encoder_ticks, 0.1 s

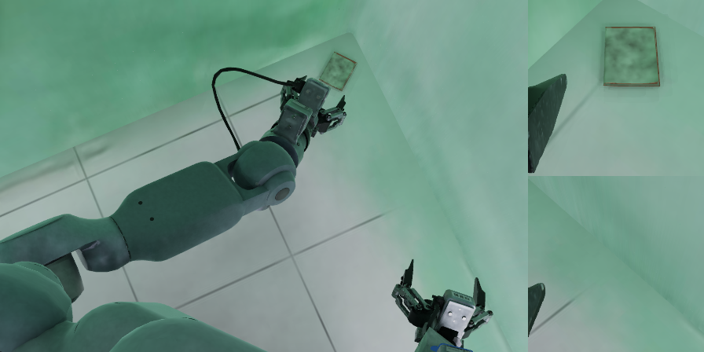R joints -114 73 28 122 11 -15 3, 296 -216 224, 80 10 -60, 13 -99 2, 101. L joints 54 -74 13 -74 -39 14 -31, 536 82 82, 76 -6 -64, -7 -100 1, 78. Camera 132 14 1331, 16 8 -98, 41 -91 -1
746,2878,2361,3441,2174,1882,2087,101,2664,1208,2200,1202,1600,2205,1696,78

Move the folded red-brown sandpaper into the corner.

746,2878,2361,3441,2174,1882,2087,101,2664,1208,2200,1201,1600,2205,1696,78
